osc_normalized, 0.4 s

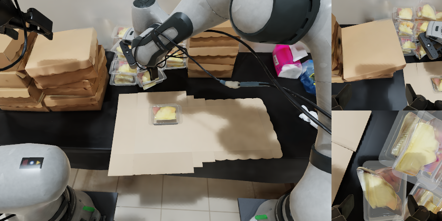R 585 126 73, 17 8 -98, 87 46 18, 89. L 353 367 412, 50 1 -87, 0 -100 -1, 89. Camera -101 -5 724, 59 5 -81, 5 -100 -3

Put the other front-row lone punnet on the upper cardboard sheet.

[-0.002, -0.001, -0.002, 0.000, 0.000, 0.000, -0.99, 0.000, 0.000, 0.000, 0.000, 0.000, 0.000, -1.00]
